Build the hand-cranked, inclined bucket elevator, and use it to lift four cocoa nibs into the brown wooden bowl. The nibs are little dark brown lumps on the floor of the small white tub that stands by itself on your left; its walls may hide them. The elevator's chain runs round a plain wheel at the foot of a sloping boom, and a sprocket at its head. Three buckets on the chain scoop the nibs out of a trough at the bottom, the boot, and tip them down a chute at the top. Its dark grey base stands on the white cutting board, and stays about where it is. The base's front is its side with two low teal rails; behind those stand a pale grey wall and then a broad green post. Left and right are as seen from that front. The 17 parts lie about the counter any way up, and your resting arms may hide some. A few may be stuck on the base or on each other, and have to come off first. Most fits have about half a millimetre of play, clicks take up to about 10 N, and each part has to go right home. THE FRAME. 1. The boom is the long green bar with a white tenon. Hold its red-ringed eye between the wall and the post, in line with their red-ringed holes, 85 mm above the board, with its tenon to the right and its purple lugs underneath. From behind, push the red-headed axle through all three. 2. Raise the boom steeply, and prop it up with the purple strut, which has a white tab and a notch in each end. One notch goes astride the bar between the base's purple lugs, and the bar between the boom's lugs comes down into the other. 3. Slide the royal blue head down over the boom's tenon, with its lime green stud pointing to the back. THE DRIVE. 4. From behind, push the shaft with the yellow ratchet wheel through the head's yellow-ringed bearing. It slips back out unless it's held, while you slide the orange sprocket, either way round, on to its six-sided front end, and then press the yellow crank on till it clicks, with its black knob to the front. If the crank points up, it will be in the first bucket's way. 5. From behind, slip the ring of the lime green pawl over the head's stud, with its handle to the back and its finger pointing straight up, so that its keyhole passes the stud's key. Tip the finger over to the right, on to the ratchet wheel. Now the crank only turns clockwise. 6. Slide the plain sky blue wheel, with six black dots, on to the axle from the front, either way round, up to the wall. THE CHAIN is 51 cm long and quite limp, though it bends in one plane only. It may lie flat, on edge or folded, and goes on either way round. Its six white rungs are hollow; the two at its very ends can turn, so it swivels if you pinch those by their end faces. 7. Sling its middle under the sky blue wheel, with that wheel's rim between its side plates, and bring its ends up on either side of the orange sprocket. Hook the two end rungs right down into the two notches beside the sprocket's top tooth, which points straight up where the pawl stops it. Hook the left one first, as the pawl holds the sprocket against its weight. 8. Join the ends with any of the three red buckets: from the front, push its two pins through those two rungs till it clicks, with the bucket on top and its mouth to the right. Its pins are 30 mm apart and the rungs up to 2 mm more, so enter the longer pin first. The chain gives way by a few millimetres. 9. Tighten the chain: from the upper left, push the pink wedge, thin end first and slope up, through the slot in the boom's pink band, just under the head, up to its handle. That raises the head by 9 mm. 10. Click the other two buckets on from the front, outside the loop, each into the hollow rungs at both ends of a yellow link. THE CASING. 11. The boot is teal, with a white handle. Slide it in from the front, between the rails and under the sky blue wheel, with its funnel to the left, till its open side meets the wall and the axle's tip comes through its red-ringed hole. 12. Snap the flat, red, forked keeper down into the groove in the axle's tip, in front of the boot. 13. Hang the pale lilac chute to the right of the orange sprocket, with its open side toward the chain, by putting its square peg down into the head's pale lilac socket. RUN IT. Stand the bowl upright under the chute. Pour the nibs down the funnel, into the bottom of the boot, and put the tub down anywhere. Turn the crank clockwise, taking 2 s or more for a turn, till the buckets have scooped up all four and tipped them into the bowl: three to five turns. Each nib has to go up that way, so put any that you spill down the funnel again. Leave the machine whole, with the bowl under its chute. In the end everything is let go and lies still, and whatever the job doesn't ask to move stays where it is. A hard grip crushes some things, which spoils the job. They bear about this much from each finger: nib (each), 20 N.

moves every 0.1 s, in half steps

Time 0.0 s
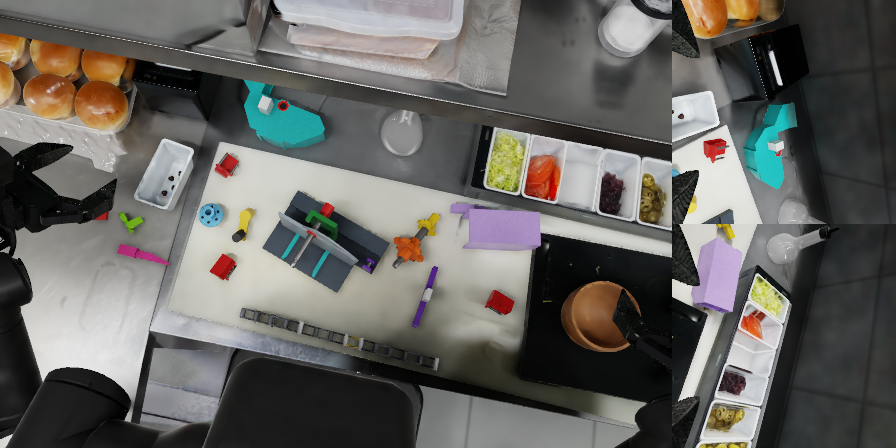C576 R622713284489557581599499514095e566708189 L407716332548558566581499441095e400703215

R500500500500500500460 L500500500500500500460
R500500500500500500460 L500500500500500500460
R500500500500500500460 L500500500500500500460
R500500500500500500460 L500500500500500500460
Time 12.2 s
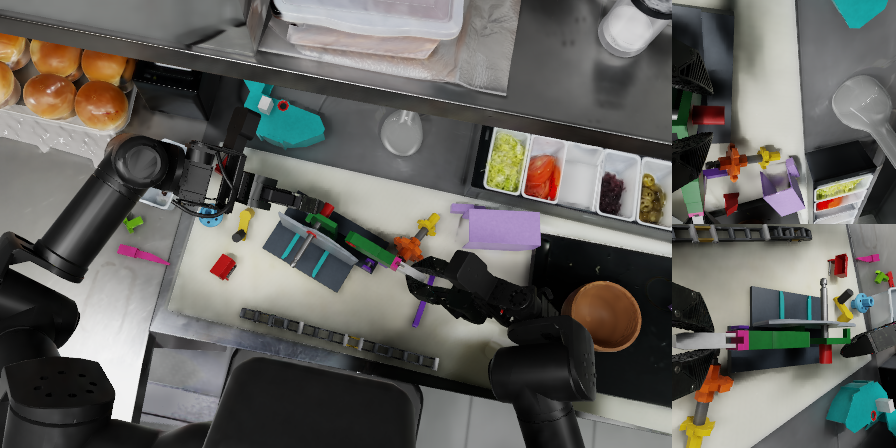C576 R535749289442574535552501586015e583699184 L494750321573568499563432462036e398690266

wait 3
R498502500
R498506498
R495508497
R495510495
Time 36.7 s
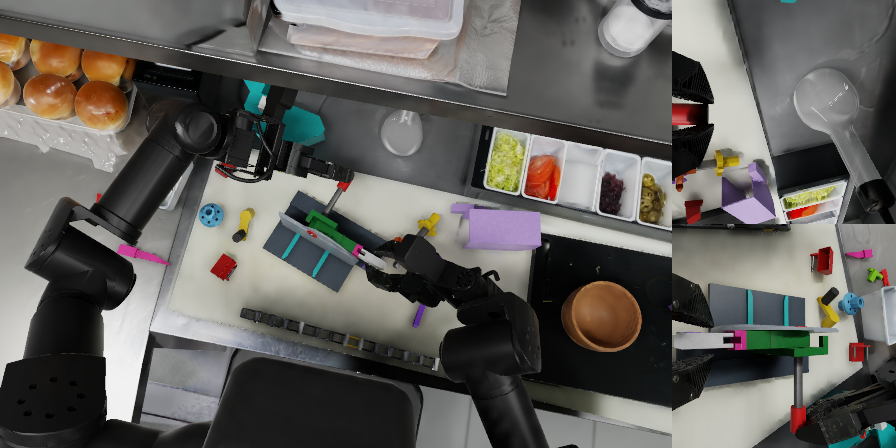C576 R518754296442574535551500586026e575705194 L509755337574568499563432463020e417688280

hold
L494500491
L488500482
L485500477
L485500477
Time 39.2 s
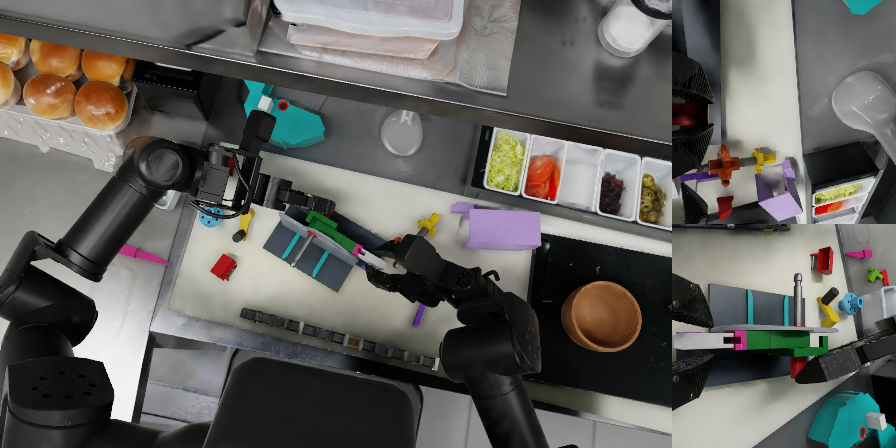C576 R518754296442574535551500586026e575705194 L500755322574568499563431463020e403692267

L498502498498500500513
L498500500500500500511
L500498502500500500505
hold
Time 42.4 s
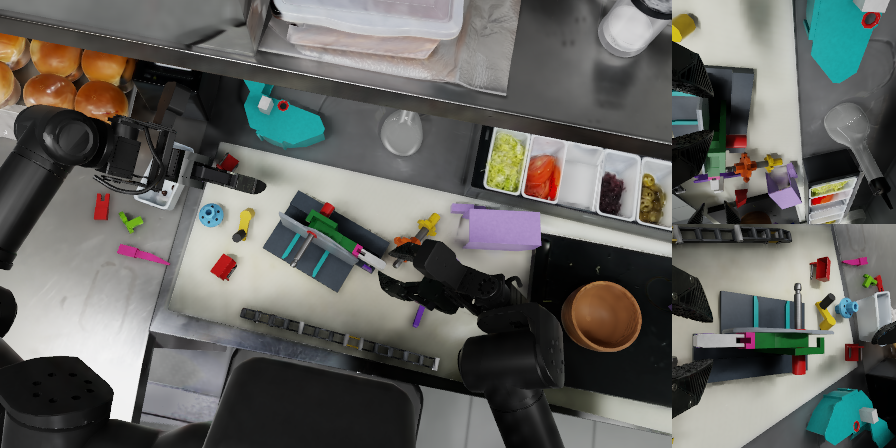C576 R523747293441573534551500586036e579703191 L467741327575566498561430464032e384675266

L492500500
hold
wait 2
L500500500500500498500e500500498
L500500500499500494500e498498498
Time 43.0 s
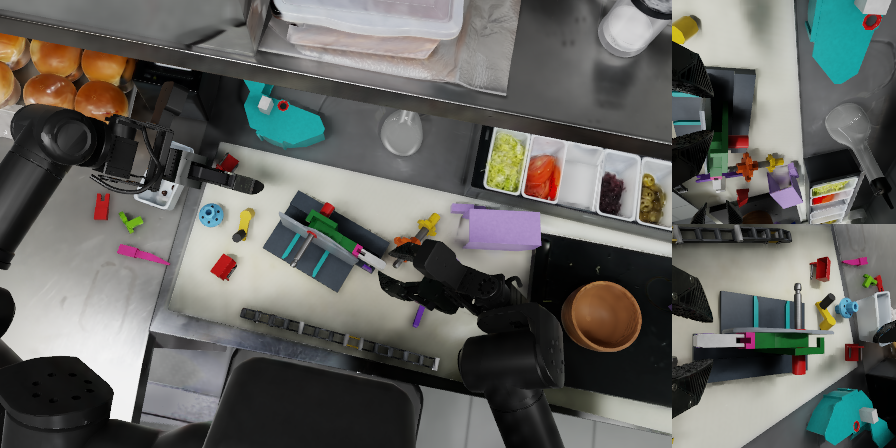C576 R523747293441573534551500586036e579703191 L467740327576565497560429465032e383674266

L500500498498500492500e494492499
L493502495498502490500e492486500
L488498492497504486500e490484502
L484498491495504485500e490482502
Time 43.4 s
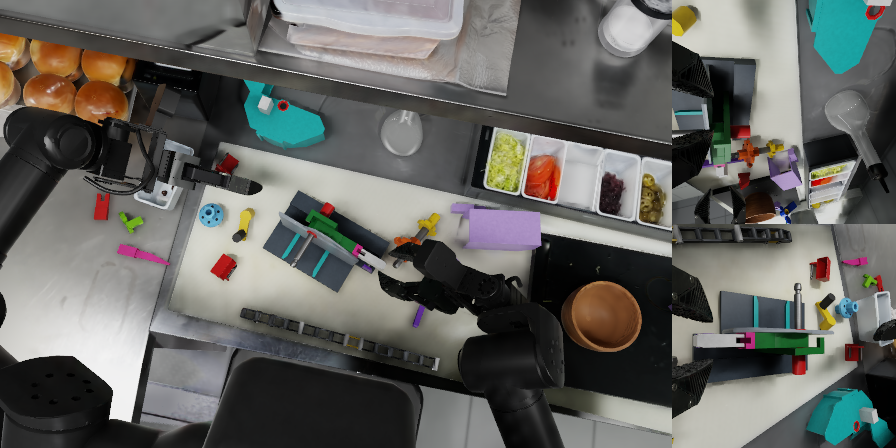C576 R523747293441573534551500586036e579703191 L466739325581558494552422465032e382672266

L479496488495506485500e488480503
L472494486497506484500e488478501
L466490483497506484500e485478497
L461492480497508484500e487478497
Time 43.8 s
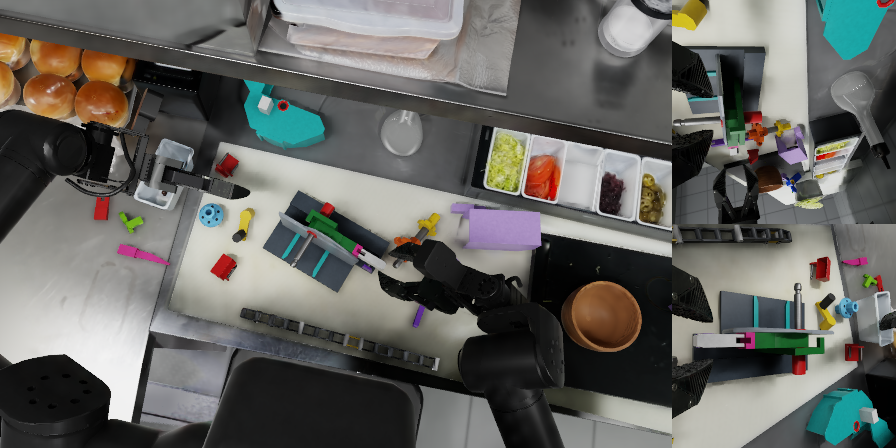C576 R523747293441573534551500586036e579703191 L461737322588546488540415465032e379668266

L461490480497508486500e489480498
L462490478495508489500e489482498
L465488479495506489500e491486498
L472492484498504492500e493488497
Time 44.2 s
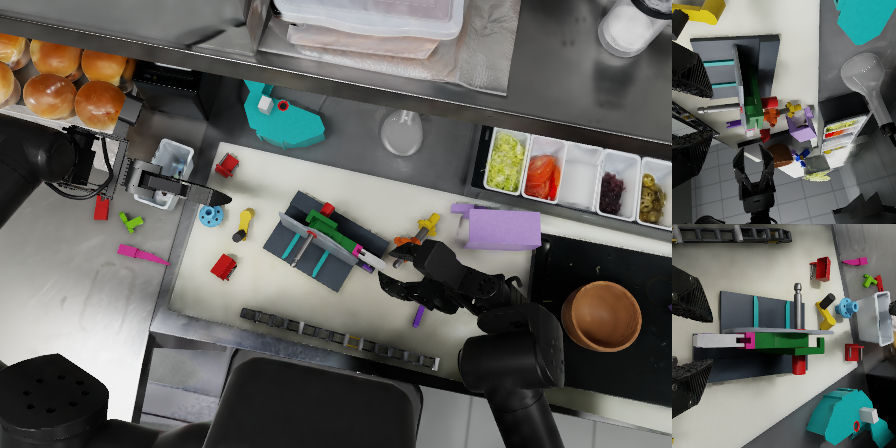C576 R523747293441573534551500586036e579703191 L455734318591538483530411466032e377665266

L481496490e495492497
L491498496e500498500
hold
hold
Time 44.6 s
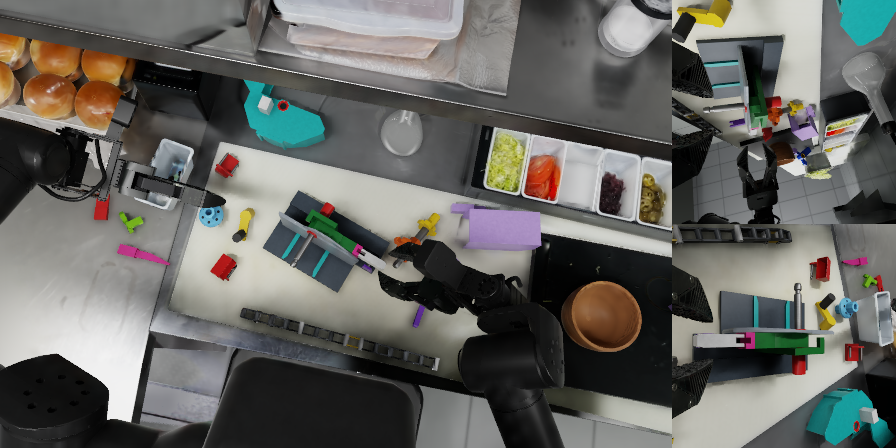C576 R523747293441573534551500586036e580703191 L453734317591537483530411465032e377664265

hold
hold
R508506492496496493500e512496510
R534524470488484474500e541482530
R575538451479474453500e571464552
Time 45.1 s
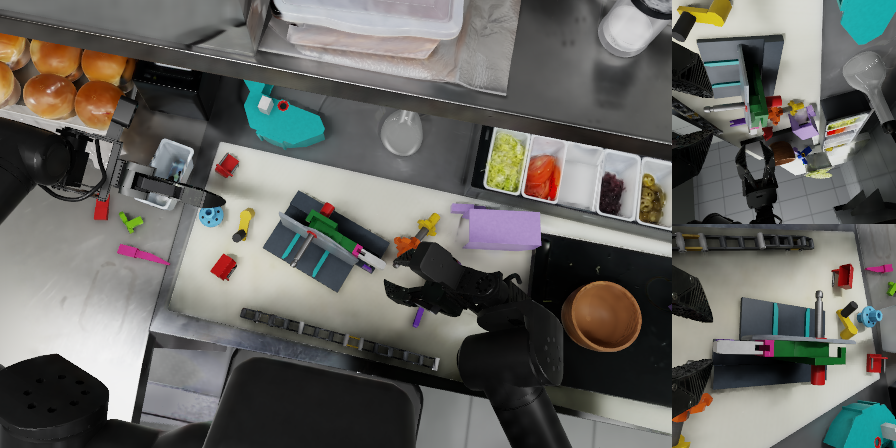C576 R528751288449582525544501590036e584700194 L453734317591537482530411465032e377664265

R613534446477476442500e587446561
R627518455479484443500e582442554
R596504473487492462500e555454535
R543498492497496484500e526478515
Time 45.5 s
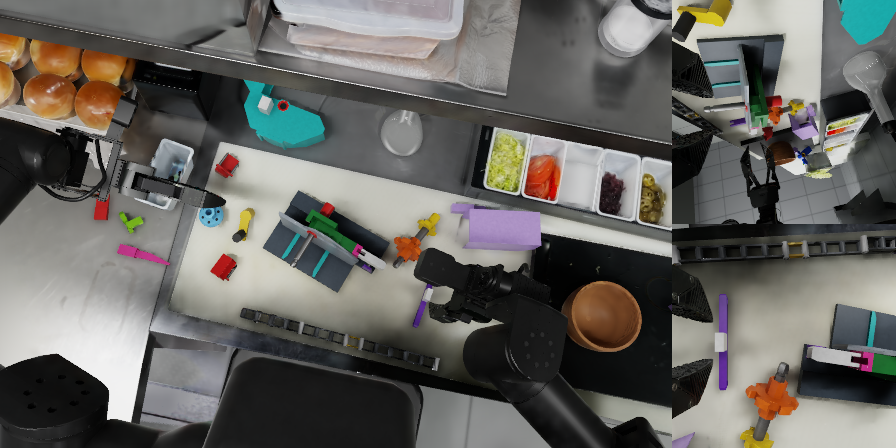C576 R548755280475596510536500593036e597692202 L453734317591537482530411465032e377664265

R510498500
hold
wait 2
R496510501
R495522503500502498500
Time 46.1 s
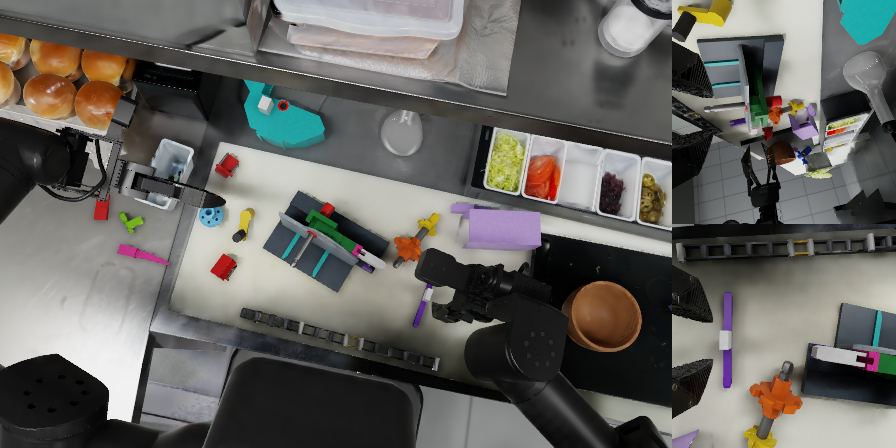C576 R549756280476597510535499594036e597691203 L453734317591537482530411465032e377664265

R492530502
R490530502
R492526502
R492528500
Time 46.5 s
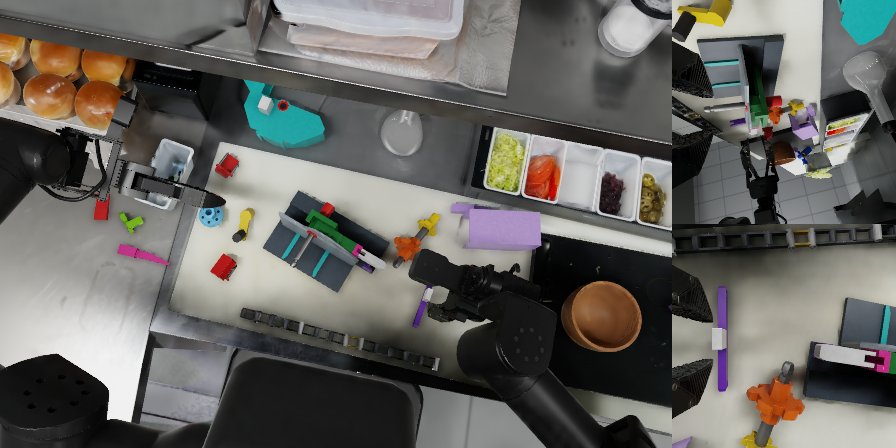C576 R548761280477597510536499593036e595693203 L453734317591537482530411465032e377664265

R490528500
R490528500
R490524500
R492518500
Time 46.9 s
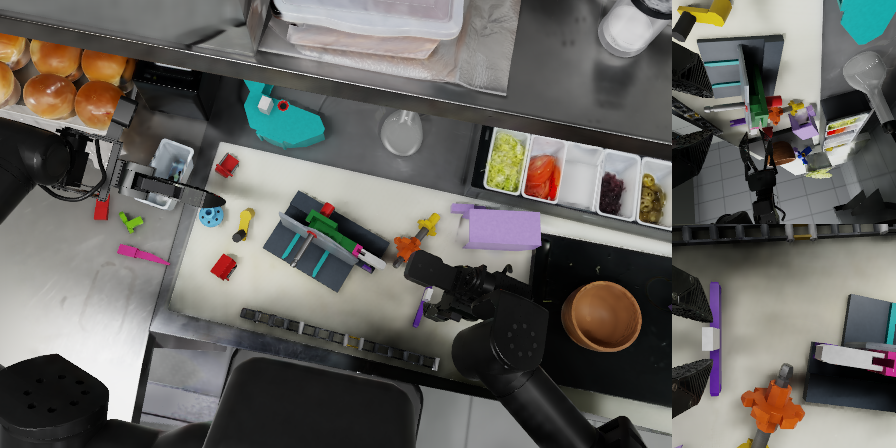C576 R546766281477597510536499593036e593695203 L453734317591537482530411465032e377664265

R494512499
R496510499
R496506499500500500472
R496504499500500500472
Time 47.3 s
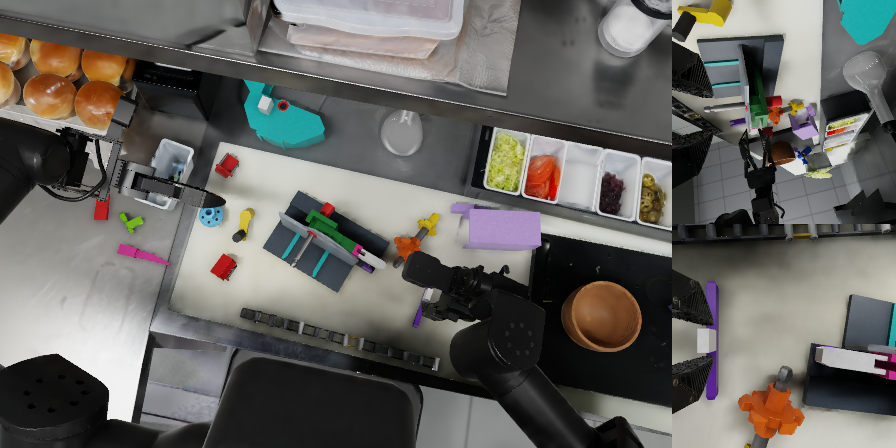C576 R546767281477597509536499593026e593695202 L453734317591537482530411465032e377664265

R498502500500500500478
R500500502500500500488
R500500500500500500487
R498502500500500500488
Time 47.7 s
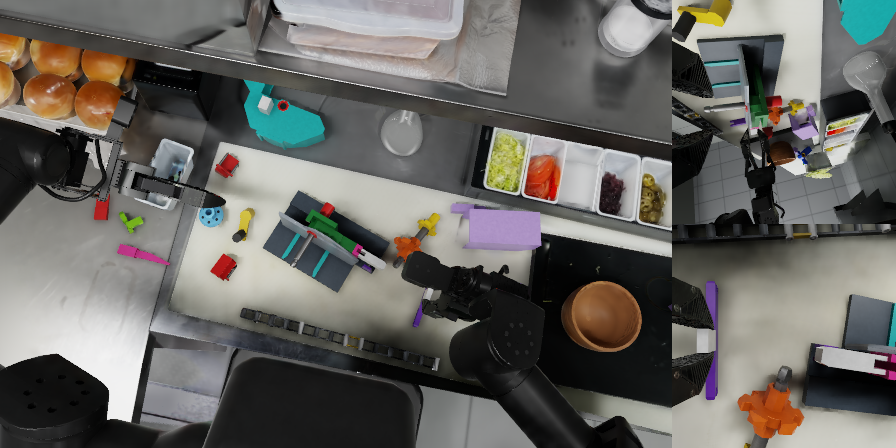C576 R546767281477597509536499593022e593695203 L453734317591537482530411465032e377664265

R498490500
R500476500
R500468502
R503468503
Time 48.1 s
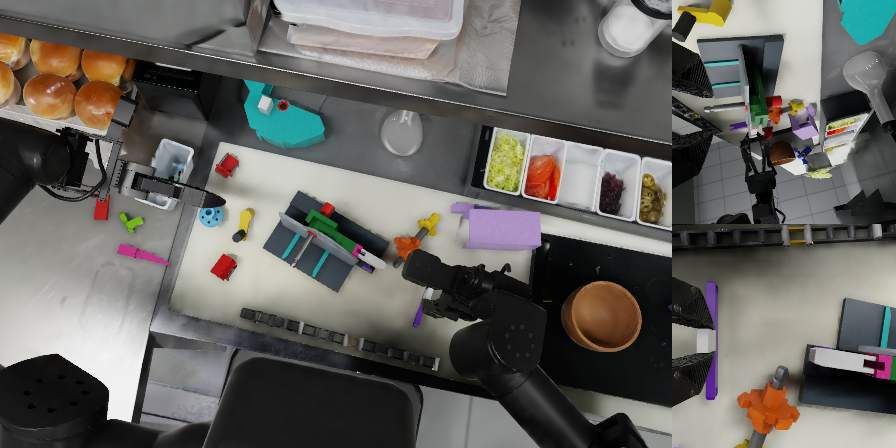C576 R545763280477597509536500593022e593695204 L453734317591537482530411465032e377664265

R502468502
R502470502
R502482502
R502494502
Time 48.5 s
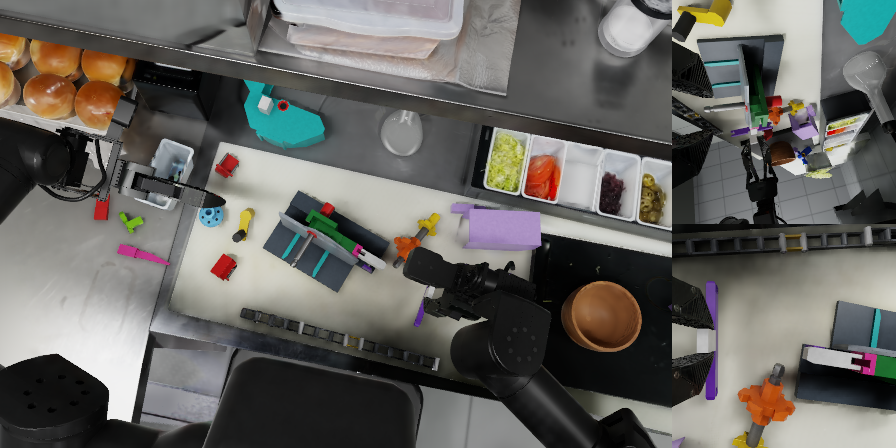C576 R545759281477597509536499593022e595693205 L453734317591537482530411465032e377664265

hold
hold
R506500507502500498490e500498502
R513502522507496494490e503496503
R522502544516492488490e508494507
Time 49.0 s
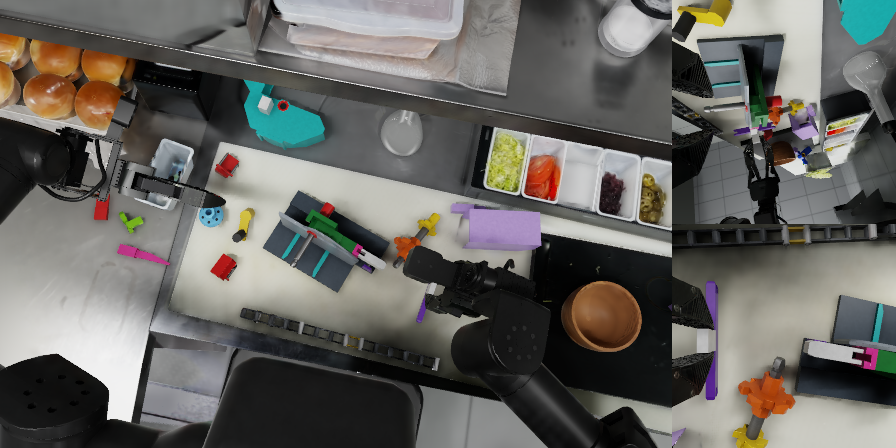C576 R547759284479597513534495594022e595693205 L453734317591537482530411465032e377664265

R531502565525486482490e510490508
R535498584534480478490e515486511
R536492599540476477490e517484513
R532484610544472476490e518482515
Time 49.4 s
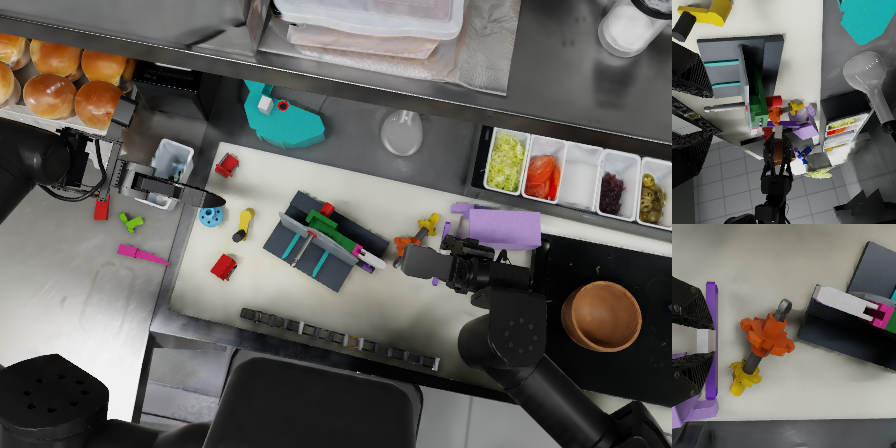C576 R553758302490593535516466593022e598691208 L453734317591537482530411465032e377664265

R524476616546466476490e518480518
R511466614548462475490e521476520
R497460607550458477490e523474520
R480456595549454481490e522472518
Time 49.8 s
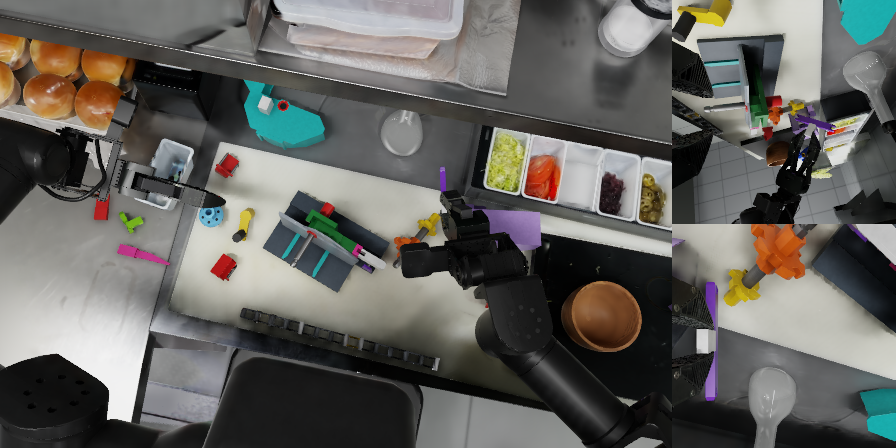C576 R552751325488576564483435574022e601686211 L453734317591537482530411465032e377664265

R465458575546452486490e522470518
R455460555543450490490e522470516
R447466530539448493490e521468514
R448472507534448497490e521468514
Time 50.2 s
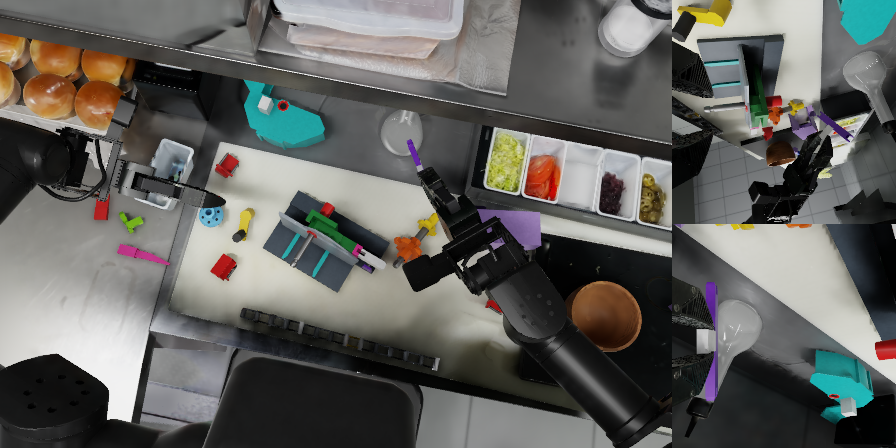C576 R540743334464555576458418539022e606681214 L453734317591537482530411465032e377664265

R451482482525448501490e521468512
R458486466519452504490e519470510
R469490452514456507490e518470508
R477494442508458510490e516472507
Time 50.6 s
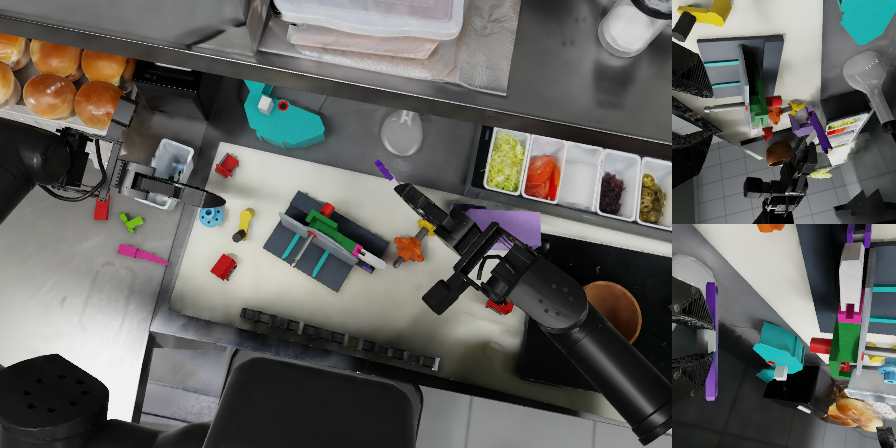C576 R529740325436542564454412512022e609675216 L453734317591537482530411465032e377664265

R489494439505464511490e513474505
R497494441502470510490e513478503
R500494445500476508490e511480502
R505494456498482509490e509484502
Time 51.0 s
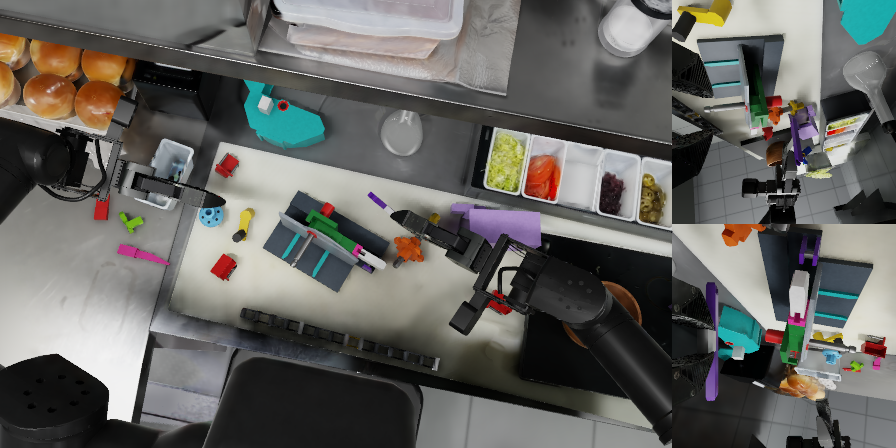C576 R527738313421536550460408502022e611671217 L453734317591537482530411465032e377664265

R507494466497486507490e505488503
R508498482498492502490e502494502
R505498495e502498500
hold
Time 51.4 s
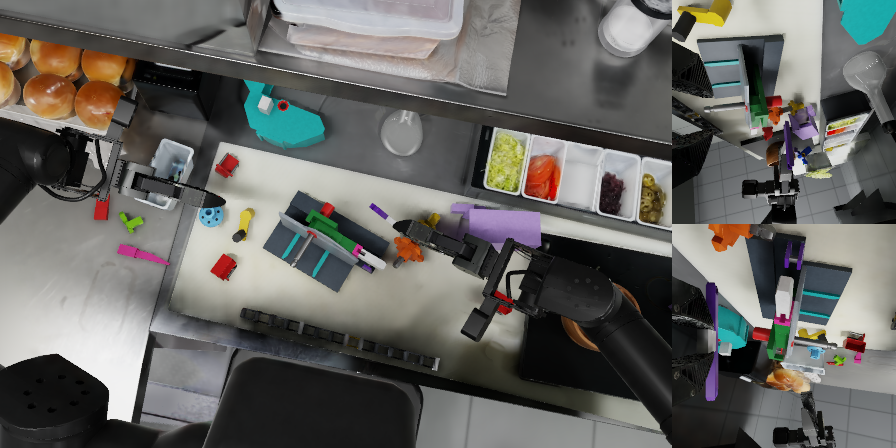C576 R528738309418535545462408501022e612670217 L453734317591537482530411465032e377664265

hold
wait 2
R502504489498496502490e500500502
R506516462493488508490e499498504
R515530431486480511490e500498508
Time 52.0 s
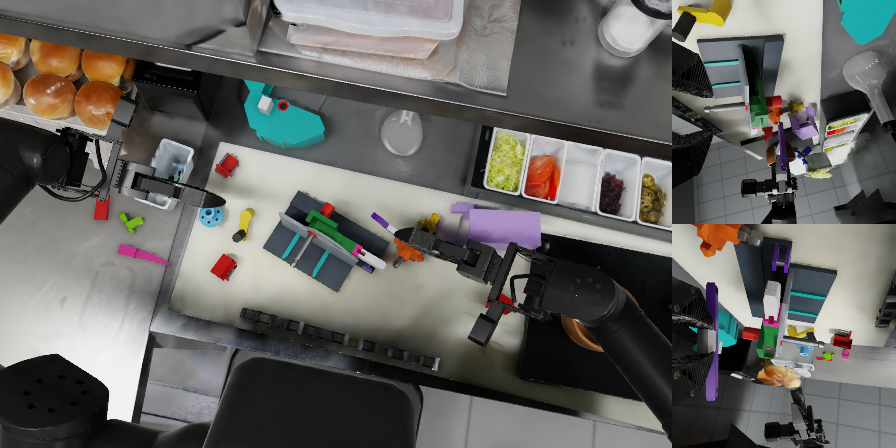C576 R529740303414532539466406502022e612669217 L453734317591537482530411465032e377664265

R527532410479478515490e500496510
R537526410475480518490e500496510
R540518423477486515490e500496510
R529510455486492509490e499496506
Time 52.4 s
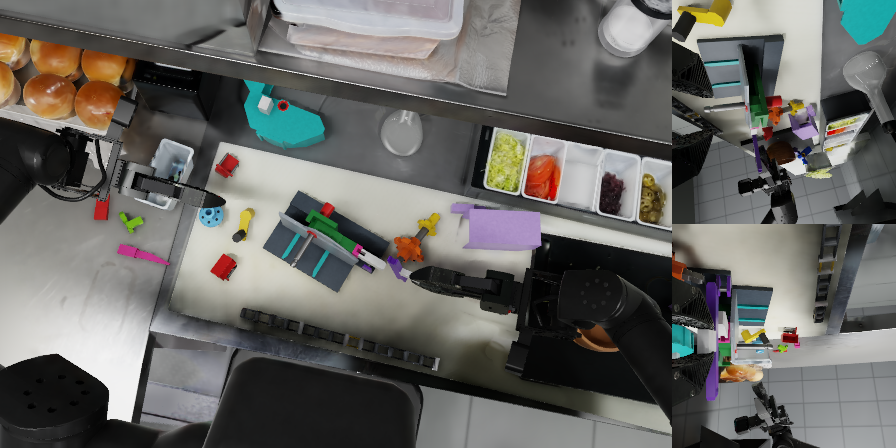C576 R535744286406526522476404513022e612669219 L453734317591537482530411465032e377664265

R513504483495498503490e500498502
hold
hold
hold
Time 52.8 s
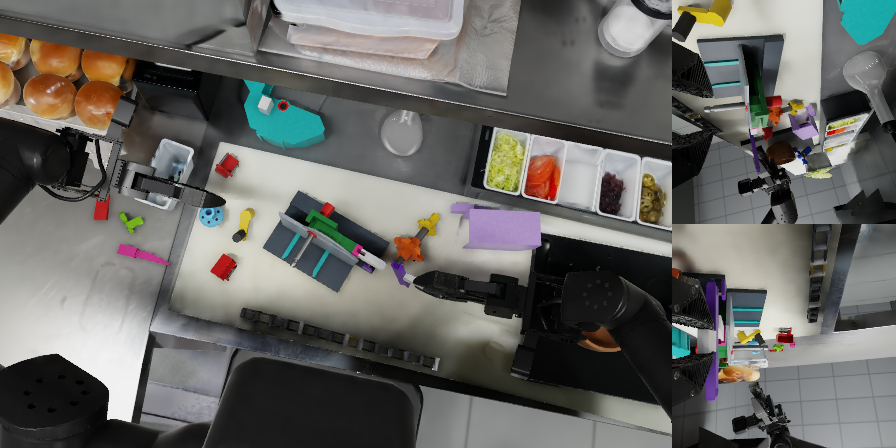C576 R536744285406526522477404514022e612669219 L453734317591537482530411465032e377664265

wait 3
L516504490500508500500e508506507
L553510464502522502500e518514518
L606514432507542505500e536522535
L640514399516562509500e552524552
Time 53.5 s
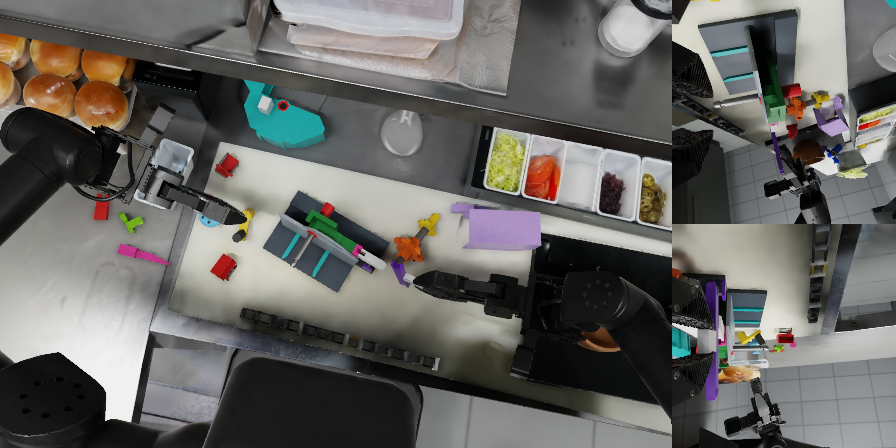C576 R536744285406526522477404514022e612669219 L466737307584542466525414456032e382667270

L654508382526576508500e570522564
L645502378537584510500e582512574
L622500385548588512500e589498577
L597496403556586510500e592484574
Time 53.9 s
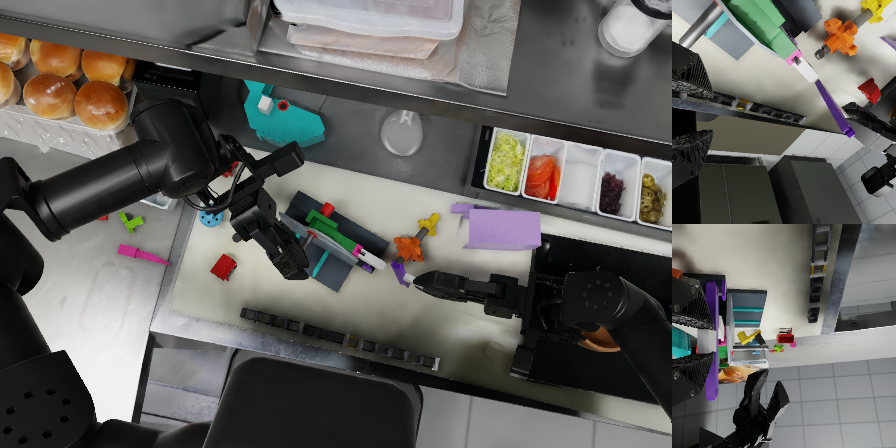C576 R536744285406526522477404514022e612669219 L492740284550563441498432426032e397669283

L573496424557578508500e587472567
L552494448552566505500e576468555
L531494466541550501500e558470538
L516496482527530500500e534478523
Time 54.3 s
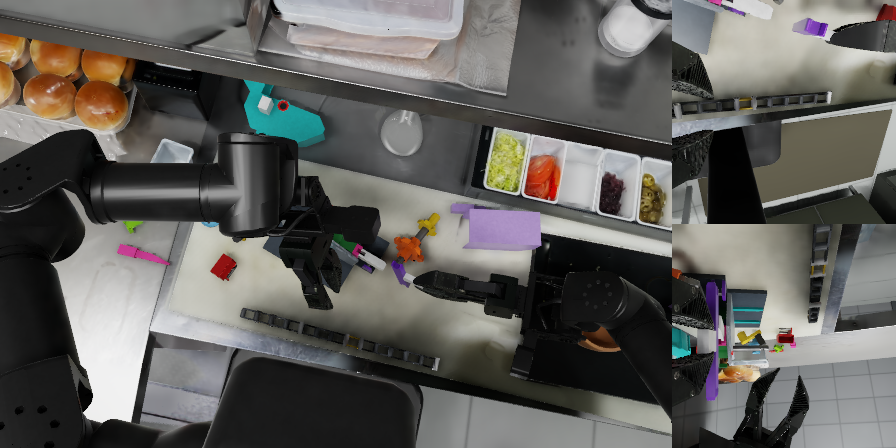C576 R536744285406526522477404514022e612669219 L501739274525583450467458415032e411664293

L505498493511512502500e514488509
hold
hold
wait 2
L509510512508502498500e509500504
